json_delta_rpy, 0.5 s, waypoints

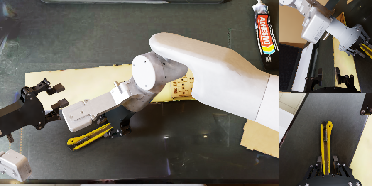R 295 85 16, -24 44 -87, 87 49 0, 26. L 336 173 111, 50 -82 -28, -62 -12 -77, 30. Camera 140 9 871, 26 0 -97, 0 -100 0

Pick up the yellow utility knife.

{"right": {"position": {"x": 0.0, "y": -5.0, "z": 25.0}, "rotation": {"roll": 0.1, "pitch": 0.0, "yaw": 0.1}, "grip": 0.00}, "left": {"position": {"x": 0.2, "y": 0.1, "z": 0.1}, "rotation": {"roll": 0.4, "pitch": 0.3, "yaw": 0.0}, "grip": 0.43}}
